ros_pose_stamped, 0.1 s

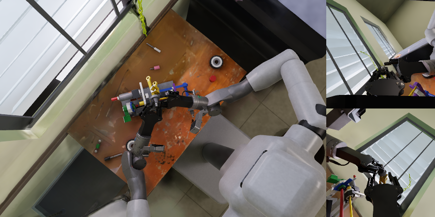R 436 -2 291, 73 50 47, -6 -64 77, 48. L 436 21 307, 29 -86 42, -73 -48 -48, 18. Camera 368 78 1330, 3 -6 -100, -78 -62 1
right_pose: {position: {x: 0.4357, y: -0.0016, z: 0.2913}, orientation: {x: 0.347, y: 0.379, z: 0.836, w: 0.193}}
right_gripper: {position: 0.0478}
left_pose: {position: {x: 0.4364, y: 0.0214, z: 0.3072}, orientation: {x: 0.332, y: -0.422, z: 0.795, w: 0.282}}
left_gripper: {position: 0.0176}

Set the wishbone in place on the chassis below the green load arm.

right_pose: {position: {x: 0.4422, y: -0.0003, z: 0.2941}, orientation: {x: 0.350, y: 0.376, z: 0.836, w: 0.194}}
right_gripper: {position: 0.0474}
left_pose: {position: {x: 0.4363, y: 0.0214, z: 0.3071}, orientation: {x: 0.332, y: -0.422, z: 0.795, w: 0.282}}
left_gripper: {position: 0.0000}
